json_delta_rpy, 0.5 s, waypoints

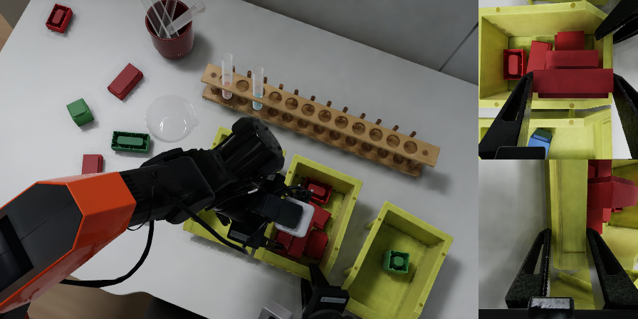R 285 -44 43, 66 46 -59, 66 3 75, 27. L 331 22 123, 11 -63 -77, -99 -5 -10, 64. Camera 178 29 937, 25 12 -96, 42 -91 0

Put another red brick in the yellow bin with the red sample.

{"right": {"rotation": {"roll": 0.0, "pitch": 0.3, "yaw": -0.3}, "grip": 0.14}, "left": {"position": {"x": 0.1, "y": -1.2, "z": -16.2}, "rotation": {"roll": -0.3, "pitch": -0.3, "yaw": -0.3}, "grip": 0.52}}
